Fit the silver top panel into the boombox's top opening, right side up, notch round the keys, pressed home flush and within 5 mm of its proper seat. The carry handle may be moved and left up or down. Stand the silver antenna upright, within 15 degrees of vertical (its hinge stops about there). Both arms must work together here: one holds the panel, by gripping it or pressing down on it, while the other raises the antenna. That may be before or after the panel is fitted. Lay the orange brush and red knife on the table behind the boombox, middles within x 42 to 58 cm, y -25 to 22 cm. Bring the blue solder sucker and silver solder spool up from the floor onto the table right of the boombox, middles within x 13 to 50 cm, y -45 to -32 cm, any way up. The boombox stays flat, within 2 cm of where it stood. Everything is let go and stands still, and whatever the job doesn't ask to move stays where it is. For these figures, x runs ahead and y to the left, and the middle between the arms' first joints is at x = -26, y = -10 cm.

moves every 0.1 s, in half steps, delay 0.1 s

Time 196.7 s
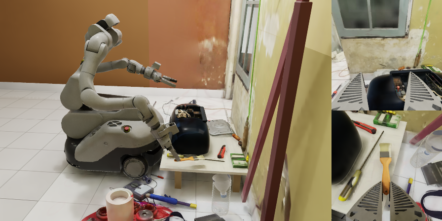C520 R520710620549587510520500402018e403626634 L523639772593535491490501400119e360605795

hold
R520492498492486497490
R540486496485472492490
R553480488482466486490
R553480484482466486490
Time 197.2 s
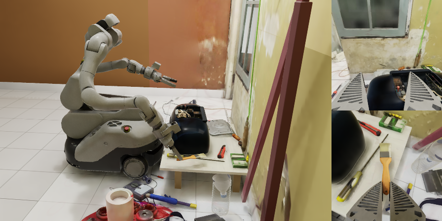C520 R526708621551585512534493406018e404624630 L523639772593535491490501400119e360605795

R551482487480466486490
R553480486480466486490
R553480492482466486490
R555480492482466486490
